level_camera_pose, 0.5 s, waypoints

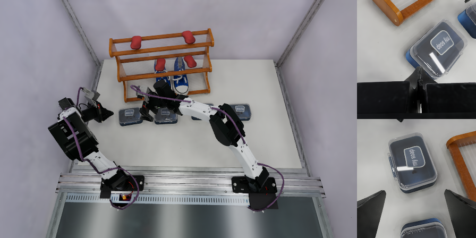R -191 868 514, -89 43 11, 13 1 99, 94. L -359 881 505, 64 42 65, 77 -33 -55, 0. Camera 960, -1 88 47, 100 1 0
R452717379411543511513501599094 L410720376564542565577467445000

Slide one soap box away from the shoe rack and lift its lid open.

R450727378410542512513500599094 L412728376564542565577467445000
